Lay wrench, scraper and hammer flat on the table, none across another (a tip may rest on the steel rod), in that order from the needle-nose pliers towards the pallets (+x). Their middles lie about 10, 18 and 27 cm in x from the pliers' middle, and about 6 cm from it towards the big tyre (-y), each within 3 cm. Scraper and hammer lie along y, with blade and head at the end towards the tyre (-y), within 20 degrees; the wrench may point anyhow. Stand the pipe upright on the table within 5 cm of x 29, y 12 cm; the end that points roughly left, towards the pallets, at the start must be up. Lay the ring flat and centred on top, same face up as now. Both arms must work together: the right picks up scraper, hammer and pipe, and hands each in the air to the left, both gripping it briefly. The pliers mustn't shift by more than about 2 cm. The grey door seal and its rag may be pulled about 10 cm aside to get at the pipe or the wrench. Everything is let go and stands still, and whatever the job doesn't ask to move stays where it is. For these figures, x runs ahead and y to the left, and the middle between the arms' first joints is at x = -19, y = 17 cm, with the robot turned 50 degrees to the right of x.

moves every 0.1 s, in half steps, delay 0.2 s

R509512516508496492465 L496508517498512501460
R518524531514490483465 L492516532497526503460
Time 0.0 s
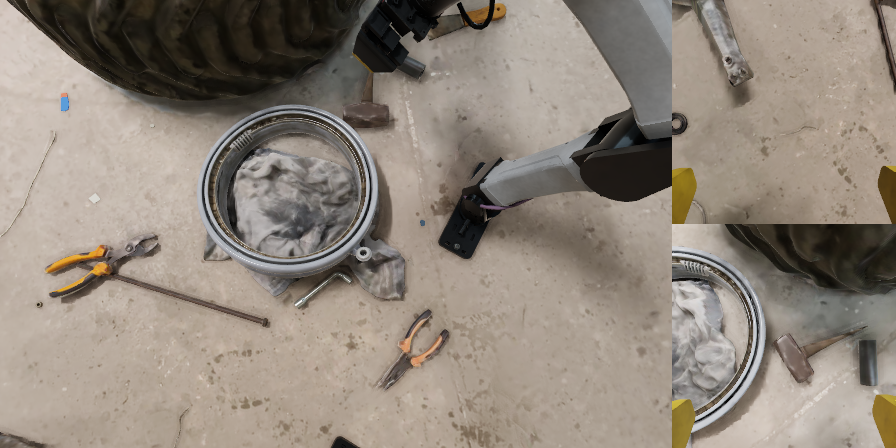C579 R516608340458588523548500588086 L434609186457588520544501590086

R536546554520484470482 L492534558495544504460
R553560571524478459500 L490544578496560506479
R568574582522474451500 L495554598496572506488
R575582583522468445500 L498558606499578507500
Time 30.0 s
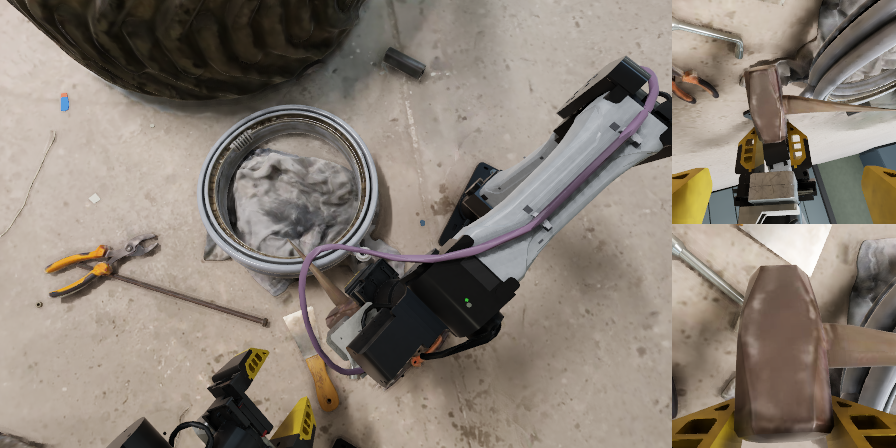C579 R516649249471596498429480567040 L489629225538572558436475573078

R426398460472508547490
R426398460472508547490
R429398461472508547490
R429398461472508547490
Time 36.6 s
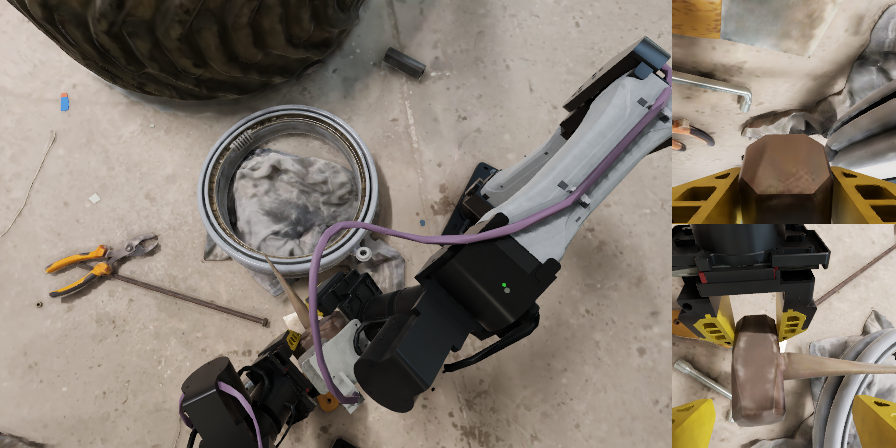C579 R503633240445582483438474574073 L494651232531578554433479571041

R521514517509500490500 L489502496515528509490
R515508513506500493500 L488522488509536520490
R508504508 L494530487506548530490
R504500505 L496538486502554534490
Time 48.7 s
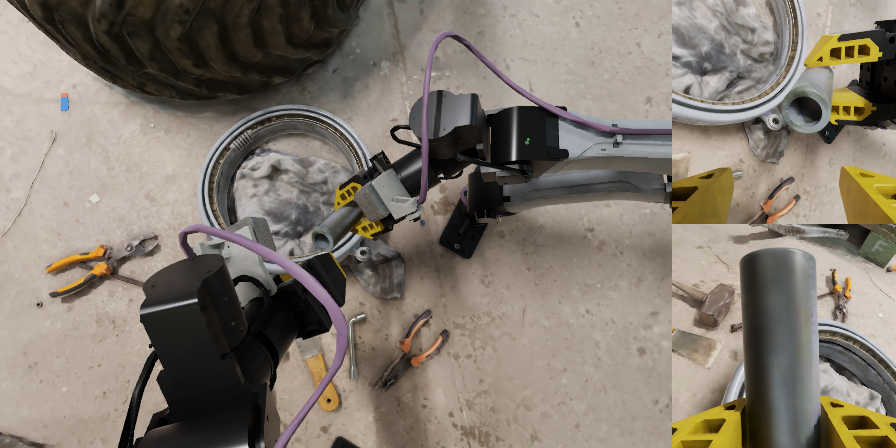C579 R507630277422541453440471574033 L497611259530577557576445534055

R499452478494490527490 L520458496509498492500
R495454485494492527490 L516460497511500495500
R495454489493494525490 L514462496510502498500
R493454490495494524490 L514462496511504500500
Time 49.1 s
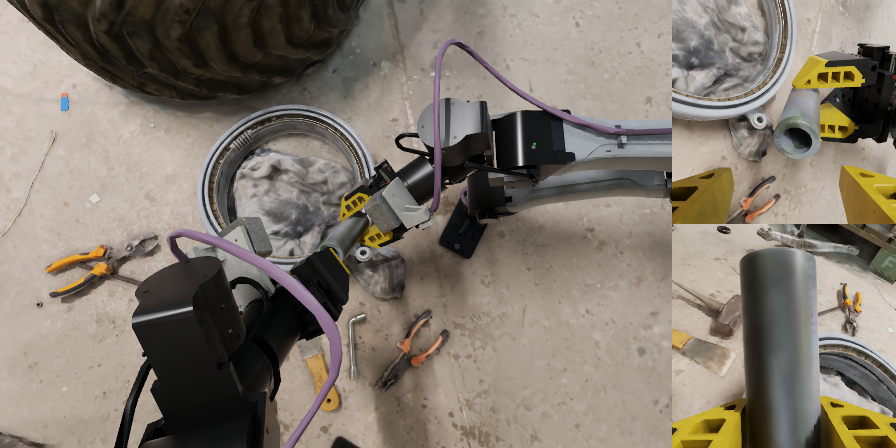C579 R508629274423539449438471573033 L498609259532575558572441537055

R493454490495494524490 L514462496511504500500
R494454492496496526490 L514466496511504500500
R494456492495496524490 L512470497511502500500
R493462494498498520490 L507478497508502499500
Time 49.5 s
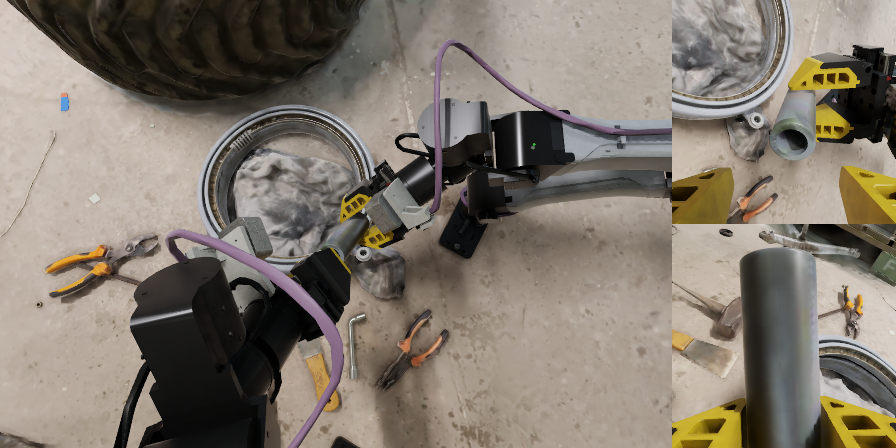C579 R508628274423537448438470572033 L499607259532574559572441536055

R491472495497498514490 L503488501
R493482499500500509490 L500496504
R494490501 L498502505
R496498502 L498504505
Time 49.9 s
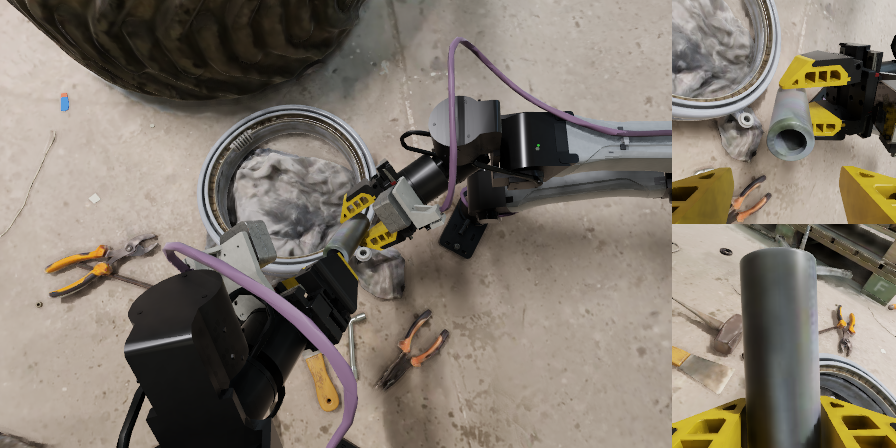C579 R508623273421529446439467572033 L500604258533572561572439533055

L498504505
R497504503 L498504505
R499504503 L497504503
R499504503 L499504503
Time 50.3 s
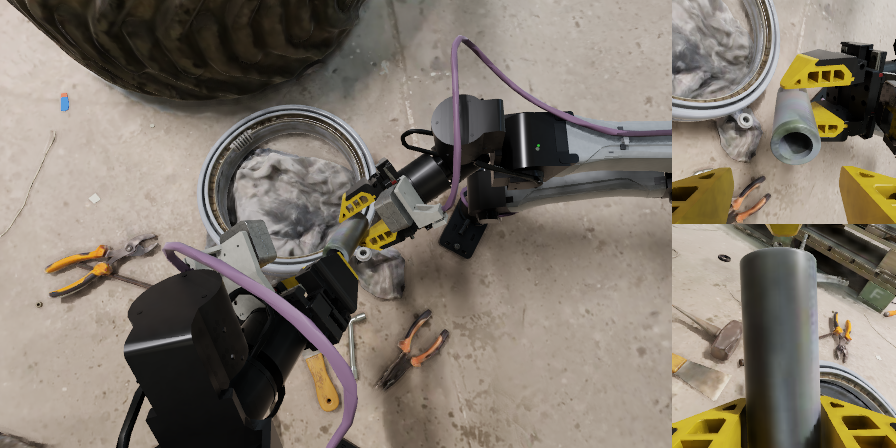C579 R507622272421528446439466572033 L500604258533571562572439532055

R499502503 L498506501
R499504503 L498506501
L498506501
L500506500
L500506500
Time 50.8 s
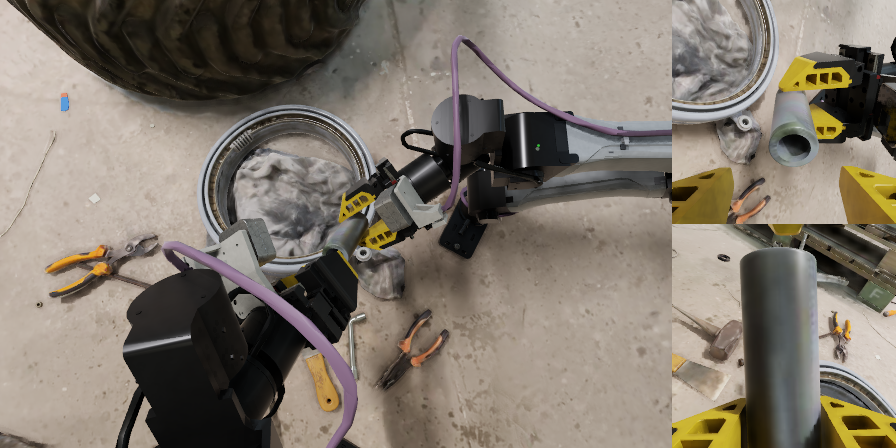C579 R507622273420528447440465572033 L500604259533571562572439532055

L500506500
L500506500
L500506500
L498504501
hold
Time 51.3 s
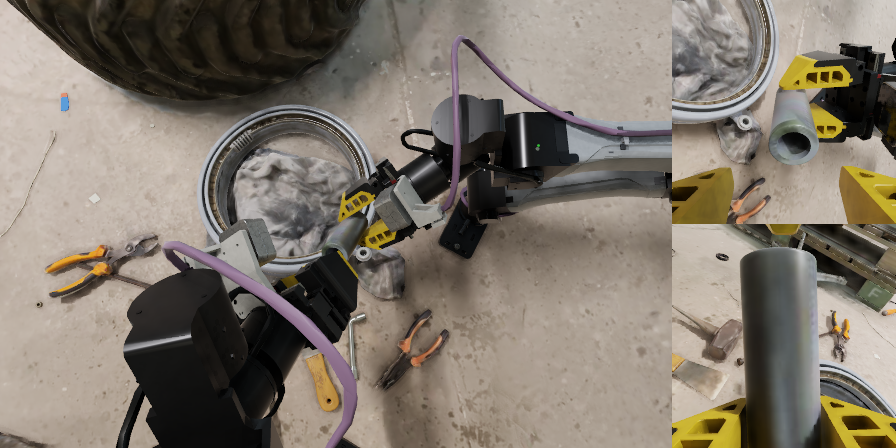C579 R507622273420528447440465572033 L500604258533571562572439532055

hold
hold
L512512519502500499513
L524522535506500499513
L528534540504500498507
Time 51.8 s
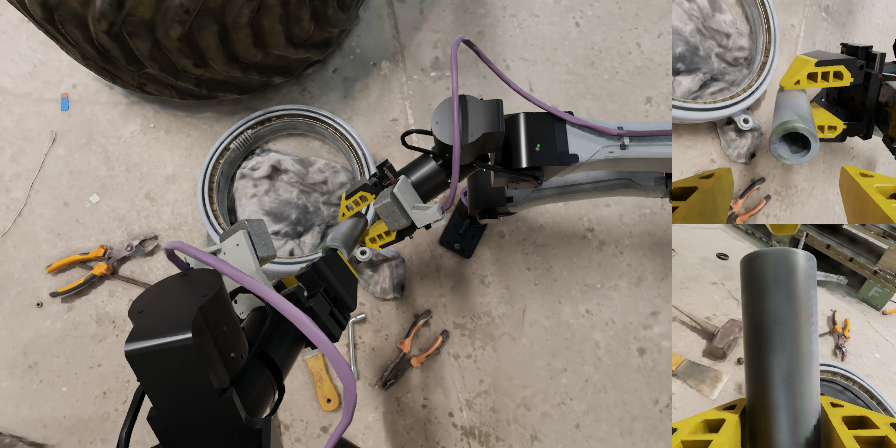C579 R507623273420529447440466572033 L500604259533571562572439532061

L524536540
L511526535503496503500
L505520533502494504500
L503514527502494504500
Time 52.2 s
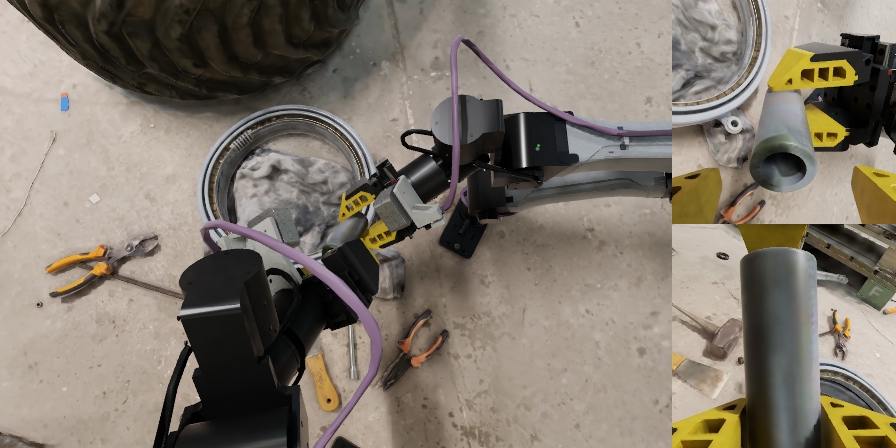C579 R507623273420529447440466572033 L506611263536571561572437531068

L501514522
L497512514
L496510511
L497508508
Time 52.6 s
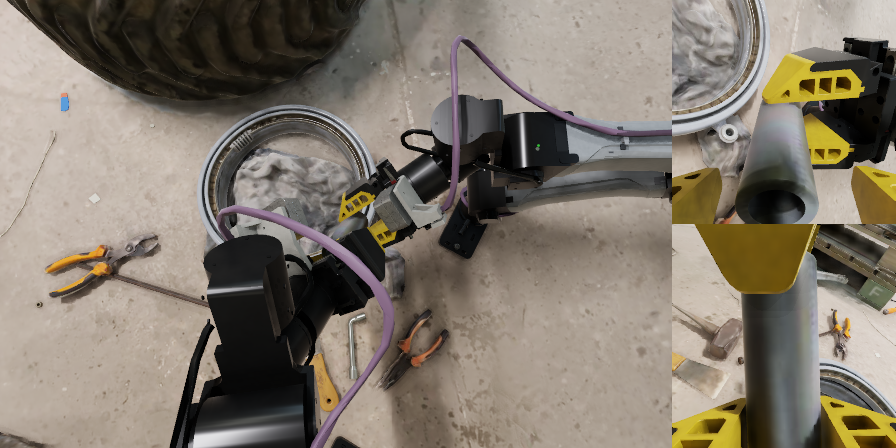C579 R507623273420529447440466572033 L507613266536571561571437531068

L497506508
L496506506
L496504506
L495504504
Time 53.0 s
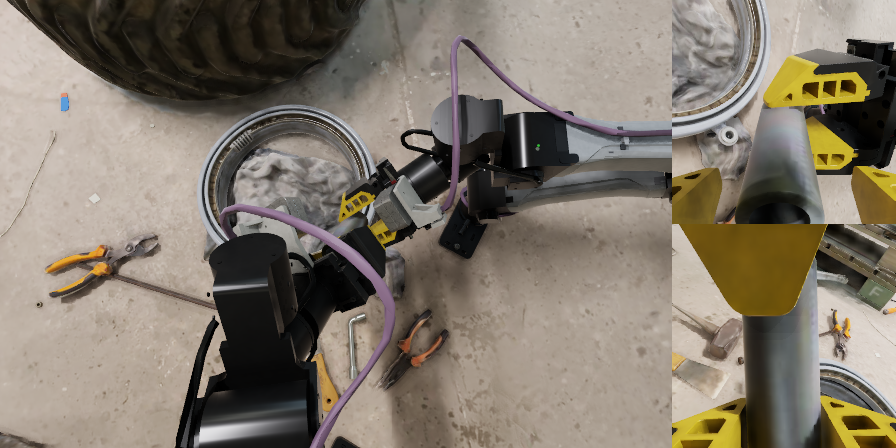C579 R507623273420529447440466572033 L507614267535570562571437531068

L495504504
L497504503
hold
hold
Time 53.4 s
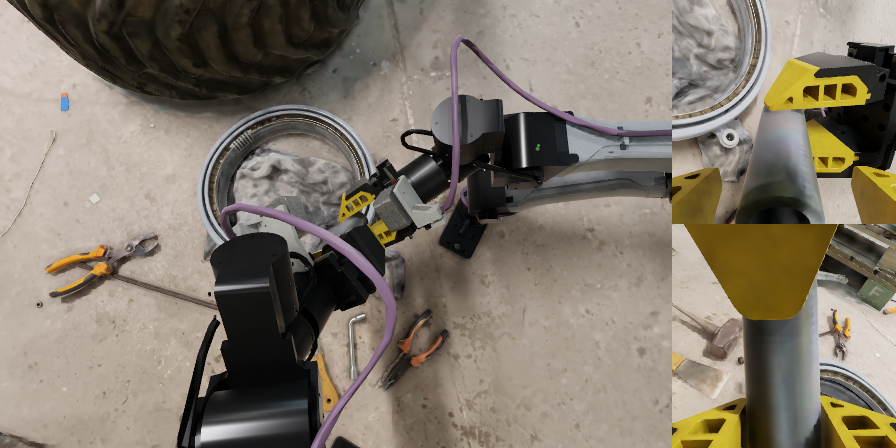C579 R507623273420529447440466572033 L507614267534571562572438532068

hold
L500500500500502500460
L500500500500502500460
L499498498500502500460
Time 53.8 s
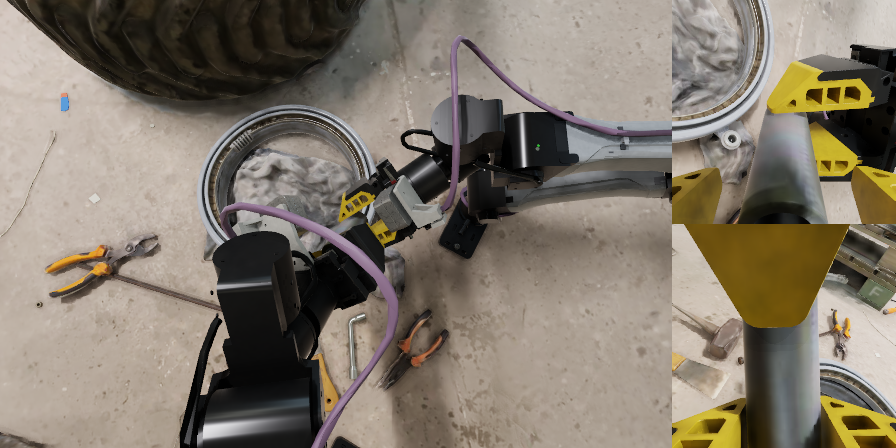C579 R507623273420529447440466572033 L506614267533571562572438532049

L502498499500502500467
L502498499500502500468
L502498499500502500468
hold
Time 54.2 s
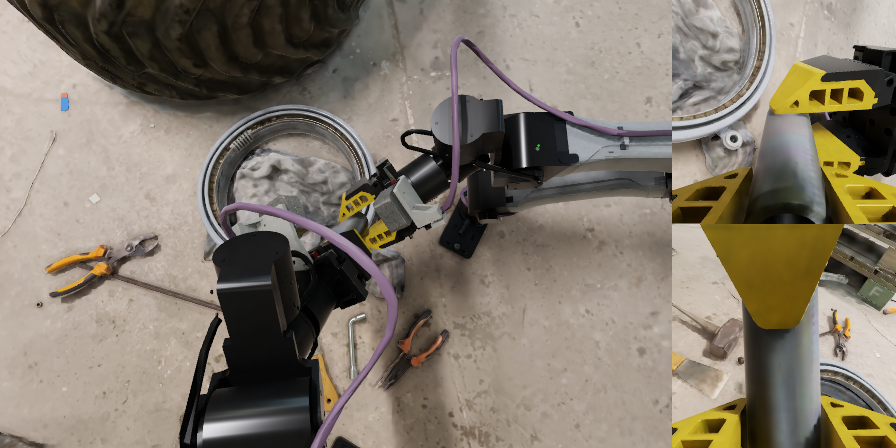C579 R507623273420529447440466572033 L506614267533571562572439533034

hold
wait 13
R500498500500498500526
R503498501500498500526
R515498504500498500523 L477508497498498505490
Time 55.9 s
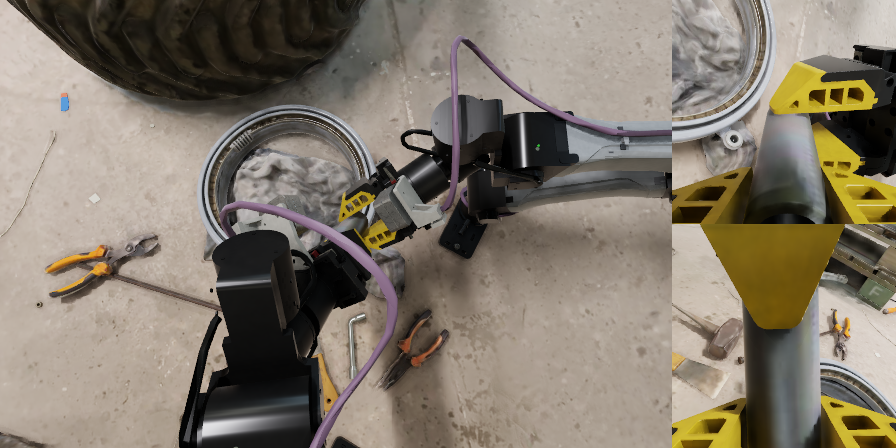C579 R507623273420529447440466572034 L506615267533572561572439533034

R528506510499496494500 L451508502500494511490
R534510518500498491500 L410516498500488520490
R537512519501498487500 L373528494496482526490
R533516512500498485500 L346538482489478531490
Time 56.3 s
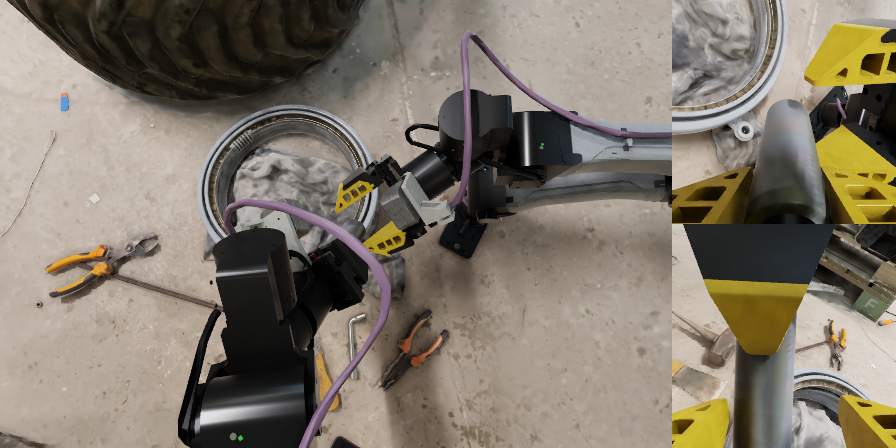C579 R509619274419523446441462571058 L503619265532576557574443535034

R526522509499498483500 L334546470485478535490
R521528504499500483500 L336548453480480535490
R515528504499502483500 L337546442478482534490
R512526503499502483500 L344544428475484533490
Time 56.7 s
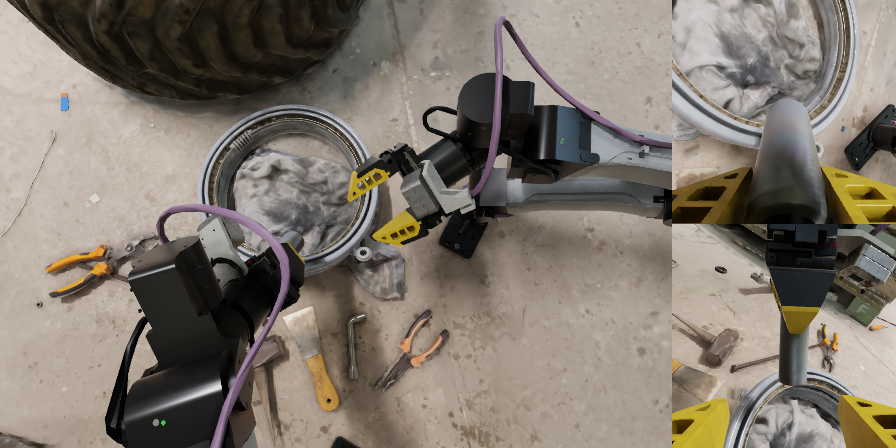C579 R512617276419522446442461571058 L479628261516584551575456549034

R510524502499502483500 L349542417473486529490
R510524502498502486500 L357542403470488526490
R508524503498502486500 L363542391466490523490
R508526503498502486500 L374542380465490520490
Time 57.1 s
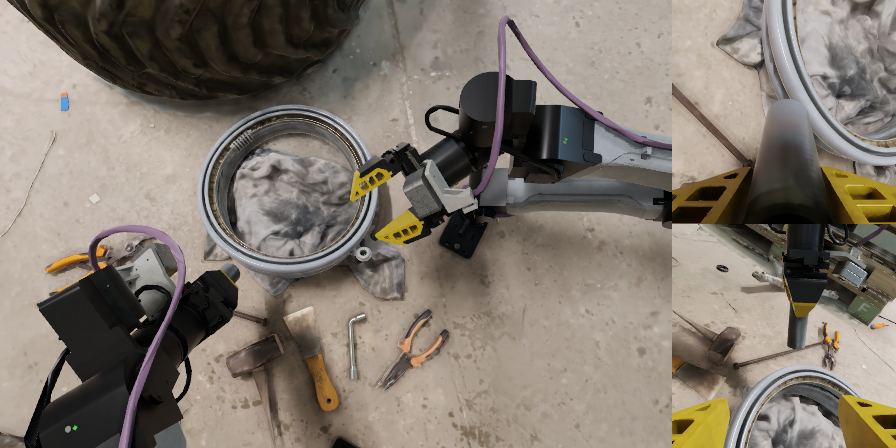C579 R513617276419522446441461571058 L455637249504592539574471560034

R508526503498502486500 L383544372463492516490
R507520501499500487500 L395544363462494512490
R504514500500500491500 L406548353460494509490
R503508501 L420554345460496504490
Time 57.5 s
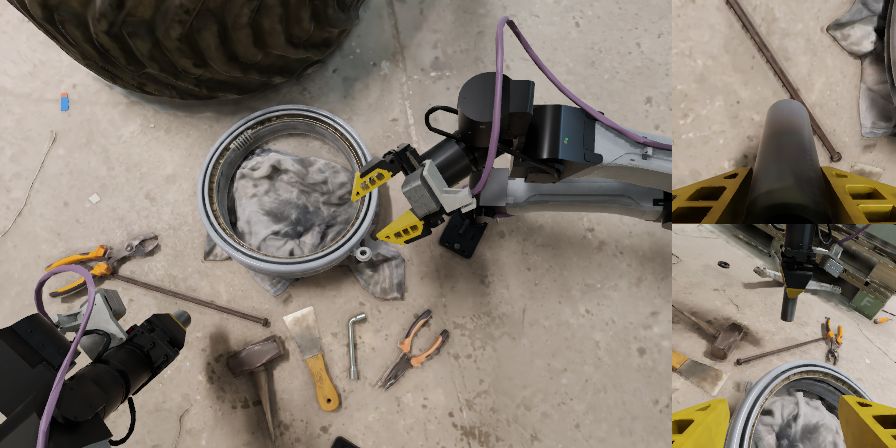C579 R513619276420526446440464572058 L434646228497597522572486569034

L430560339461496500490
L454568354465496494490
L473572372467494490490
L490562413475496493490
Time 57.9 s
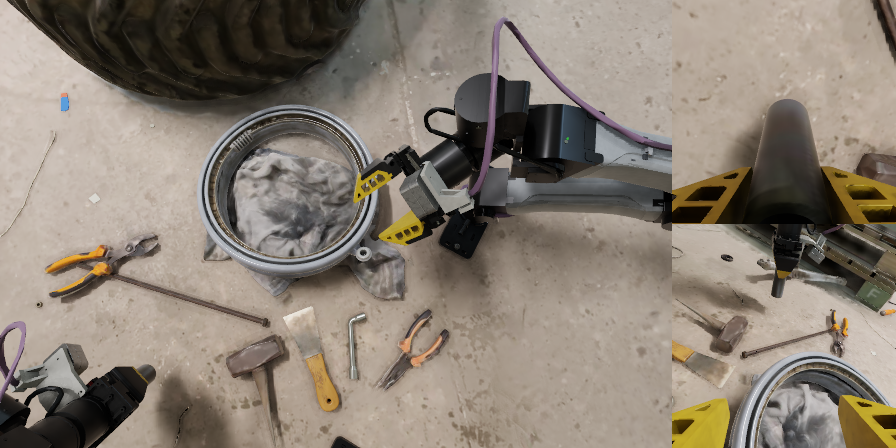C579 R514620276421528446439465571058 L423653208497599510569495572034

L496550445481498497490
L498538470487500501490
L499534478490498502490
L504530479490496502490
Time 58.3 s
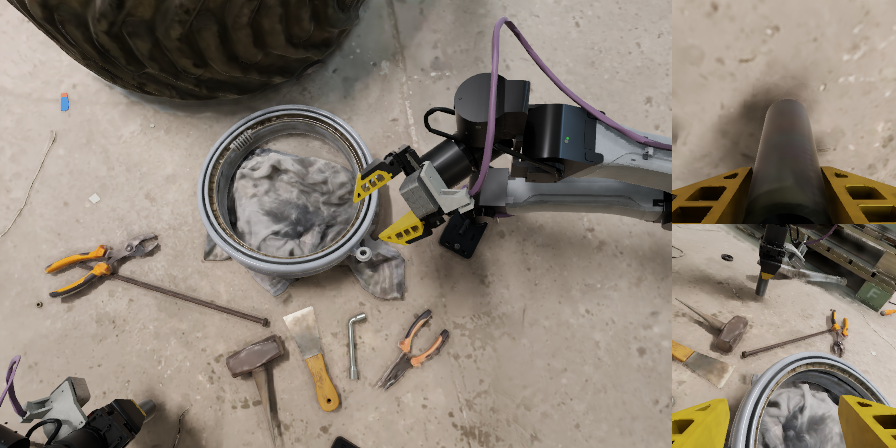C579 R514620276421528446439465571058 L422662199502600503569497573034

L506526480489496500490
L506520480489496500490
L505516481489494500490
L506514480488494498490
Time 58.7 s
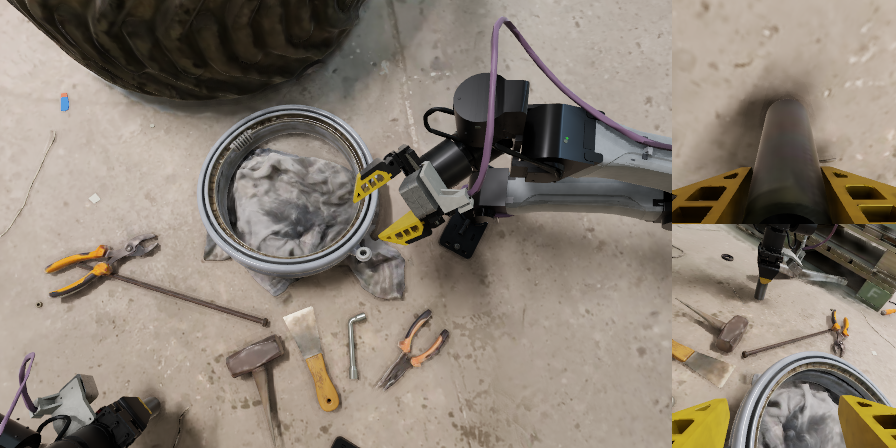C579 R514620276421528446439465571058 L422665199501600503569497572034

L508512479488494498490
L508510477488494498490
L508508477488494498490
L508508477488494498490
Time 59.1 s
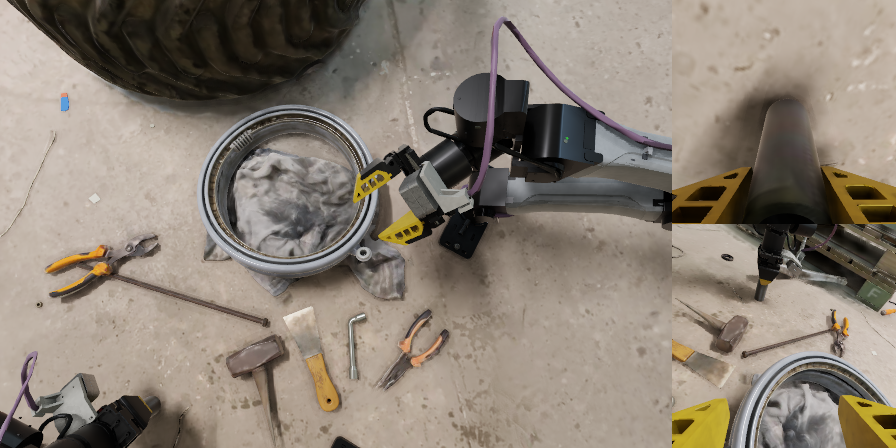C579 R514620276421528446439465571058 L422666199501600503569497572034

L508508479488494498490
L509506481490494498490
L510506483490496498490
L508506483491496500490
L506506484493496499490
L506506484493496499490
L506506484492496497490
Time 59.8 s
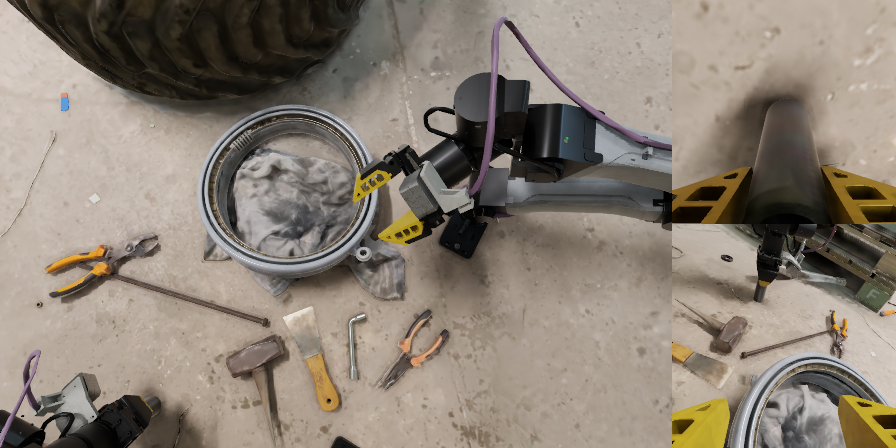C579 R514620276420528446439465571058 L422666199500600503569498572034

L506506484492498497490
L504504489492498497536
L502502495492498497536
L501500497495498498531
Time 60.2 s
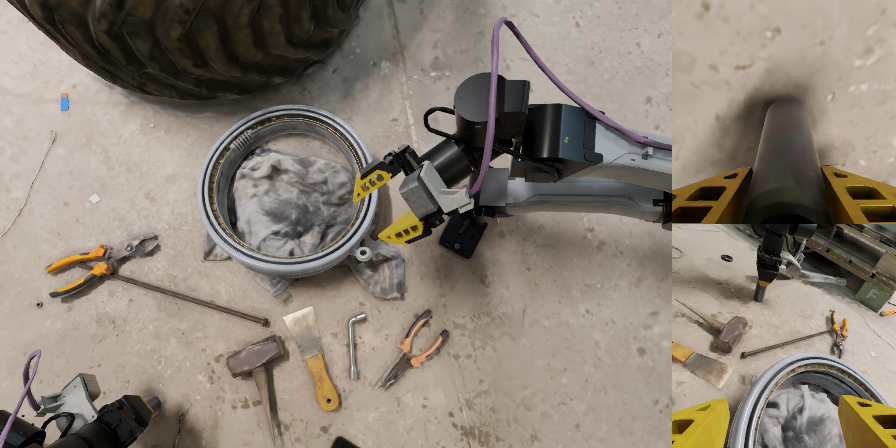C579 R514620276420528446439465571058 L422666198500600500568500573052

L501498508
L504478509503500492500
L510456509502500490500
L493424499505502491500
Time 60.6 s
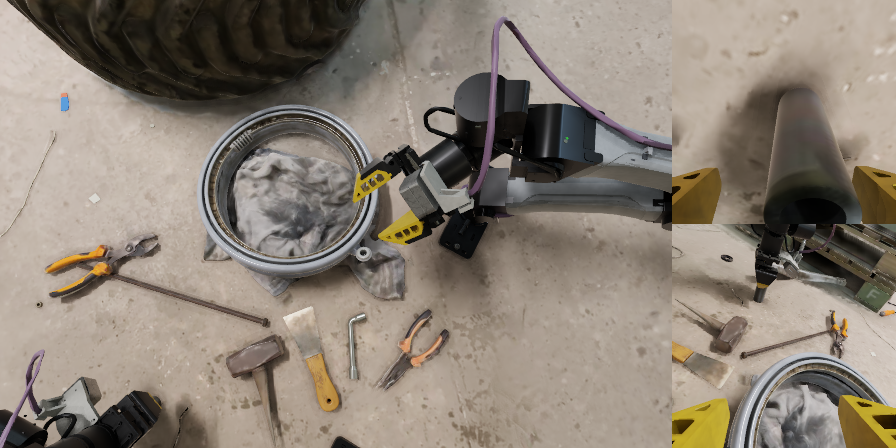C579 R514620276420528446439465571058 L422666196500600496568502574068

L477402488507504497500
L454420448508504499500
L441450414507502497500
L442492388506502493500
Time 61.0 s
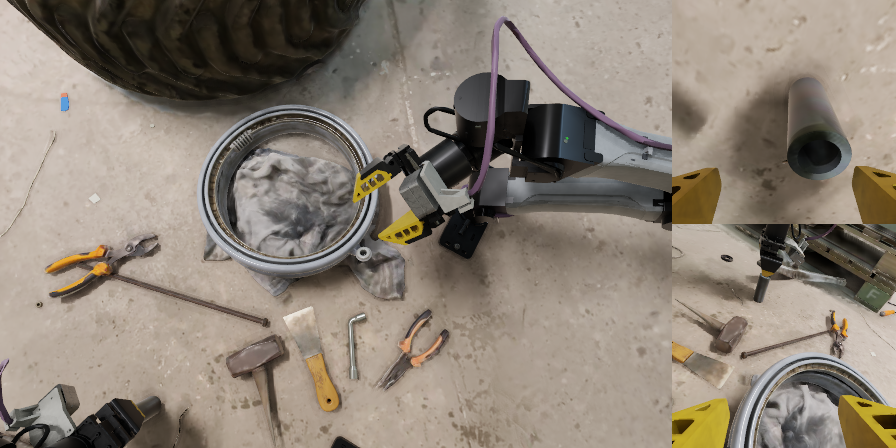C579 R514620276420528446439465571058 L417653193498600497567504574068

L445514382506504493500
L452524385507508495500
L452524385508510499500
L456526384508508503500
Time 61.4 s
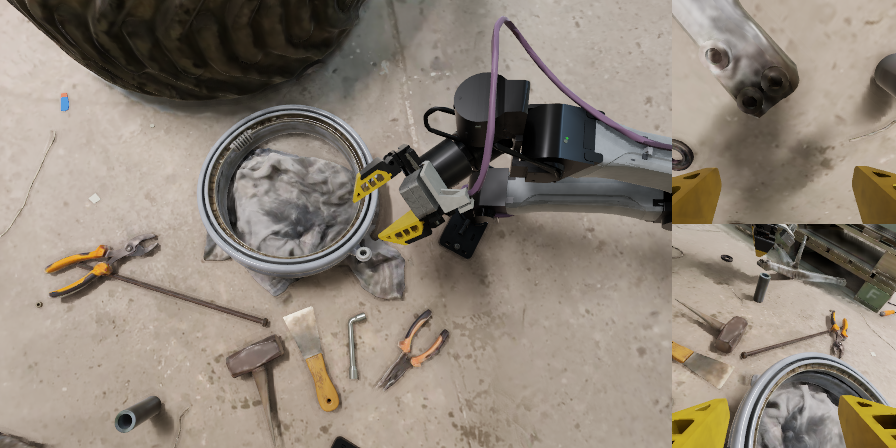C579 R514620276420528446439465571058 L409654171502600496562502579068

L460530382509508505500
L465530393508508508500
L468526405508508508500
L472520429508508508500
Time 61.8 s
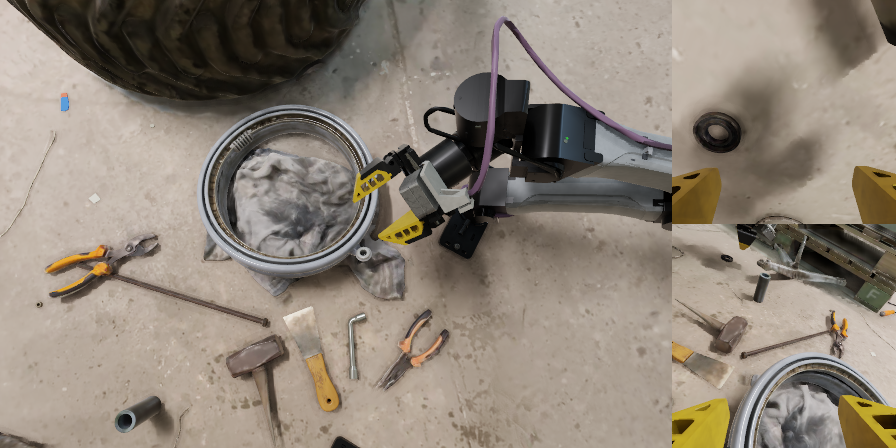C579 R514620276420528446439465571058 L406660149505600497559500581068

L474514446508508509500
L476508465507508510500
L477504477507508510500
L478504490508506508500
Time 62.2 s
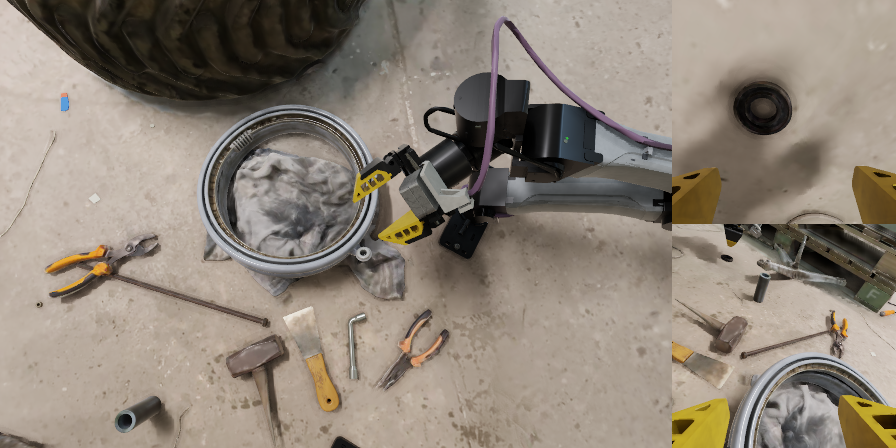C579 R514620276420528446439465571058 L406664136505600496559500581068

L480504498508506508500
L481504502509506505500
L480500504508506508500
L481500506507504506500
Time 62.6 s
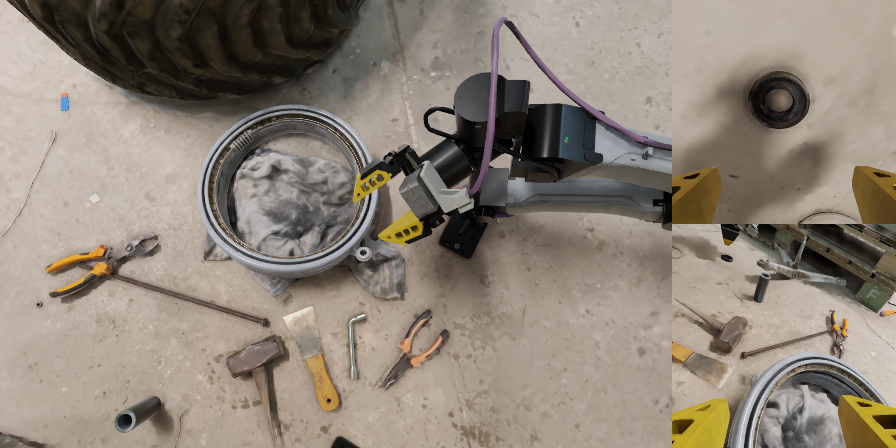C579 R514620276420528446439465571058 L406664134504600496560500580068

L481498506508504508500
L481498506508504508500
L482498508507504506500
L485498506507502506500
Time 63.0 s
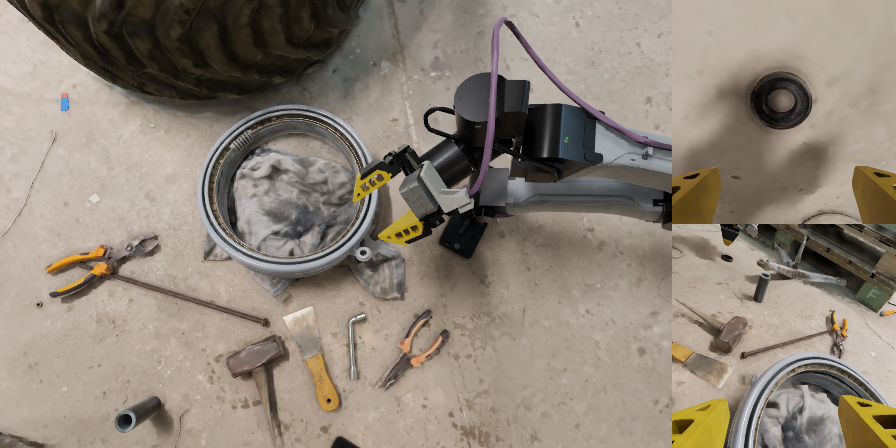C579 R514620276420528446439465571058 L406665134504600496560501580068

L490498507506500504500
L496500506
hold
hold
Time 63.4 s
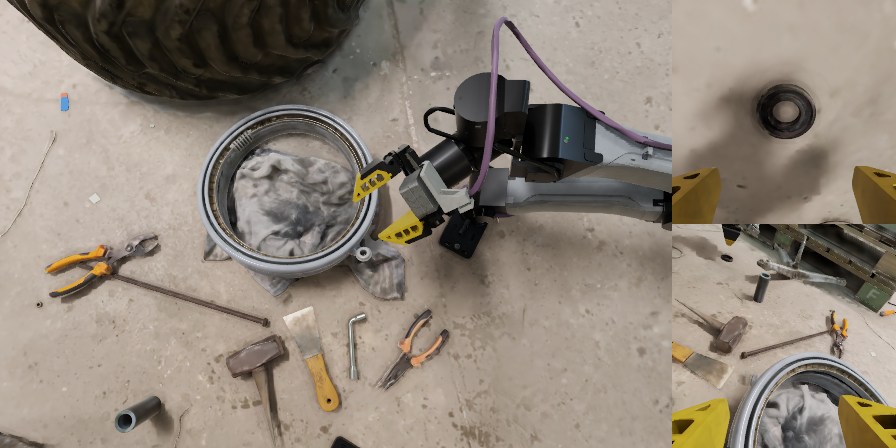C579 R514620276420528446439465571058 L404664135501600499561500579068

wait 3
L504524500
L507550501
L509582500
L507600501
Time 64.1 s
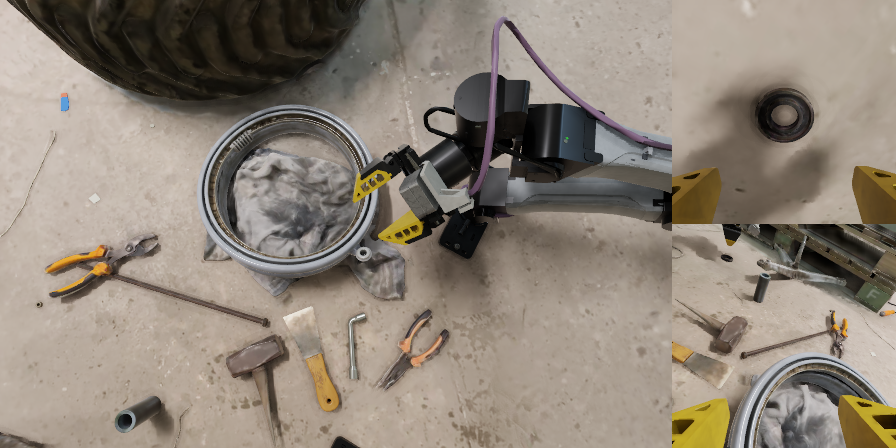C579 R514620276420528446439465571058 L404668135501600500561499579068

L497578497
L492556497
L489528496
L494516496
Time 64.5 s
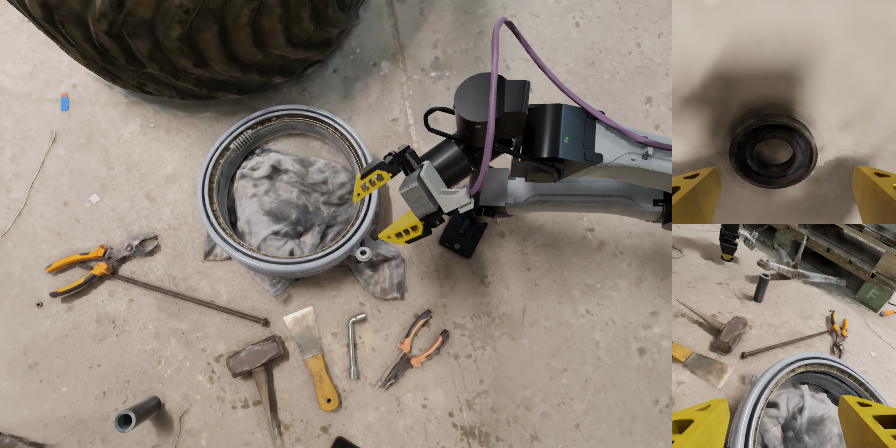C579 R514620276420528446439465571058 L404679135503600500561498579068

L502514499
L506514499
L507512501
L509510500
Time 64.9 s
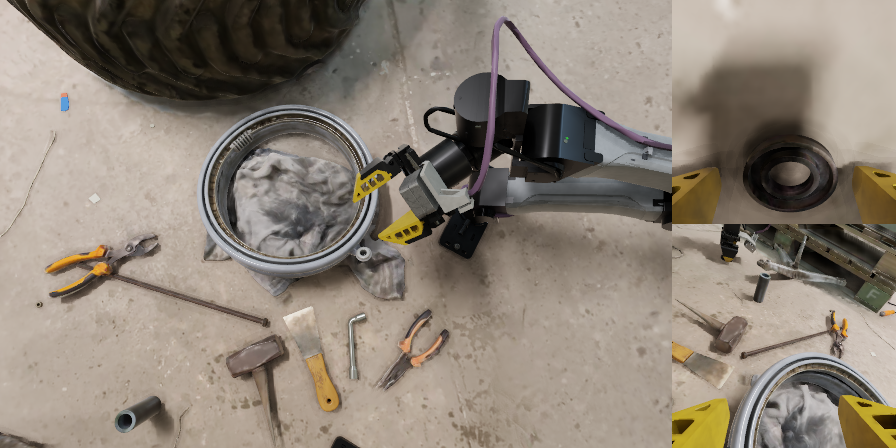C579 R514620276420528446439465571058 L403680135500600500561500579068

L509508500
L509508500
L509508500
L510508502
L507506501
L504504500
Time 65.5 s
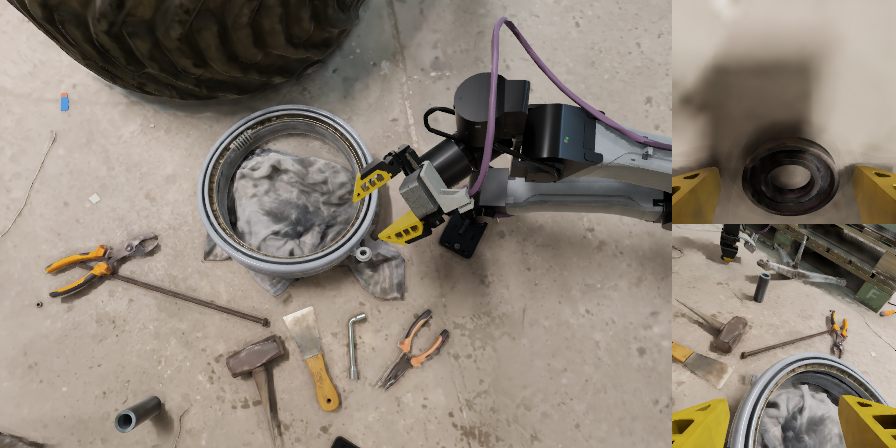C579 R514620276420528446439465571058 L403681135501600500561500579068

L504502500
L504502500499500498460
L504502500499500498460
L505502502501500497460
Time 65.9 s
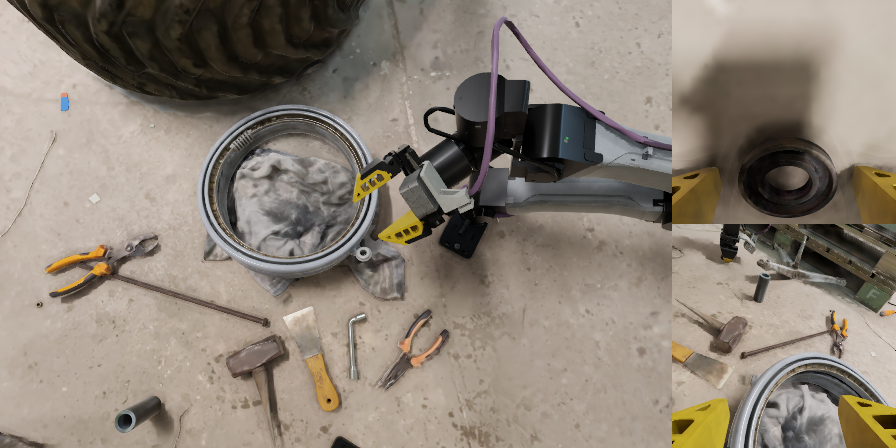C579 R514620276420528446439465571058 L403681135500600500561500579050

L505502502501500497460
L505502502501500497460
L505502502501500497460
L509478505502500495490
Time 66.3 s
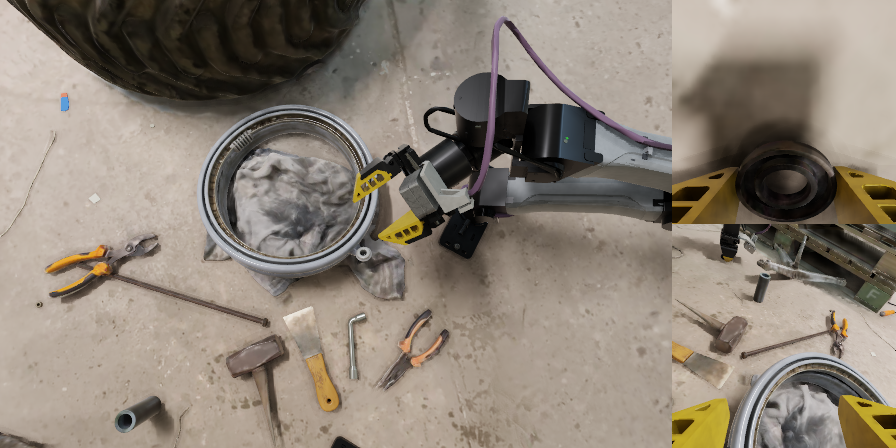C579 R514620276420528446439465571058 L403681135500600499561500579047

L515454509501498493490
L510424544501496493490
L495400574
L490388613498494505490
L495380644496496511490
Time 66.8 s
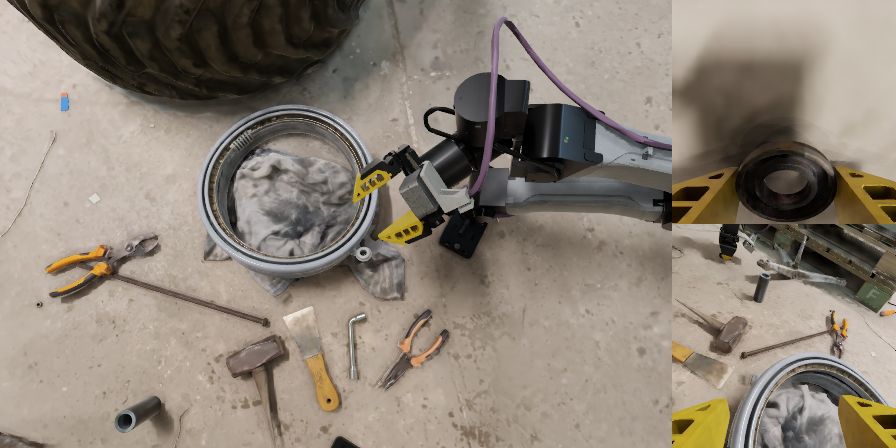C579 R514620276420528446439465571058 L406678138507600501559495580047

L510380655497494512490
L520386652497490512490
L535398646498488512490
L545408644498488510490
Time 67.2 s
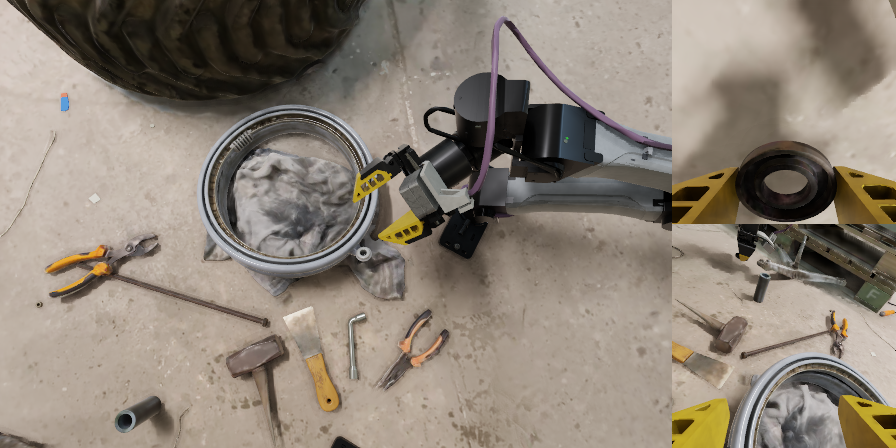C579 R514620276420528446439465571058 L406666163507600500562496578047

L551418628500488511490
L554424618502490510490
L549434588502490510490
L545444568502492510490
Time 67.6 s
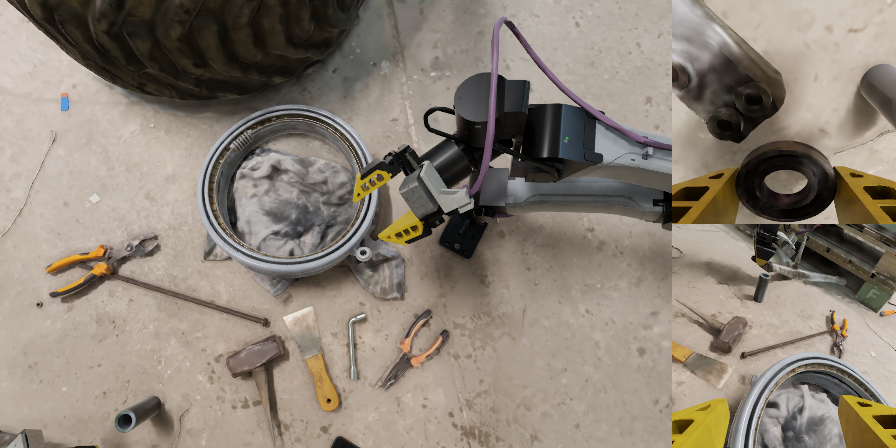C579 R514620276420528446439465571058 L414657186506600498563498577047

L534452542502492510490
L527456532502494510490
L515460520502494510490
L511462515504496509490
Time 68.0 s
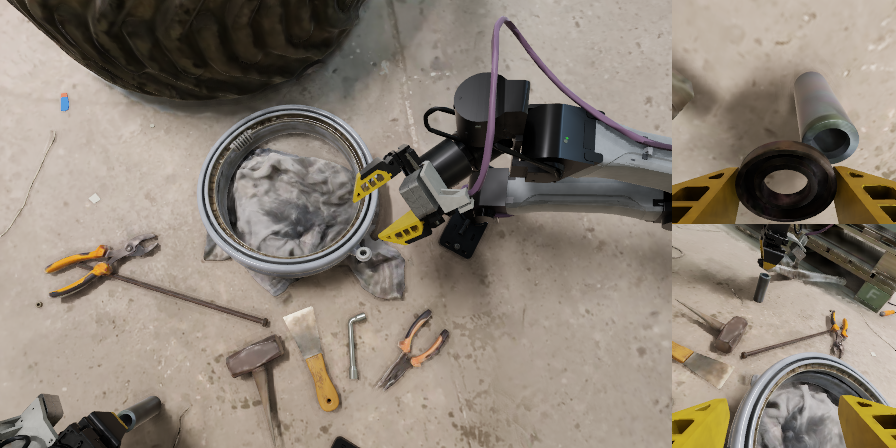C579 R514620276420528446439465571058 L419654195506600497562499579047

L506466508504498509490
L502466506505498511490
L502466506505500511490
L501466506505500511490
